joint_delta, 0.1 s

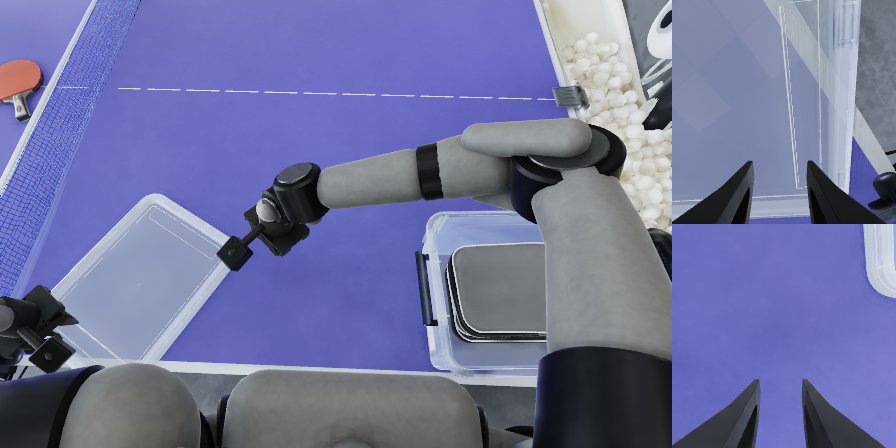R joints -79 10 -89 -105 9 35 -58, 290 135 144, -11 9 -99, 67 74 -1, 26. L joints -75 94 -109 -80 -45 -41 -13, 128 522 104, 1 -4 -100, -81 58 -3, 33. Camera 49 12 775, 42 2 -91, 4 -100 0

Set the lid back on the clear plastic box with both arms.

R522456503543487477490508 L518511488510499519517508
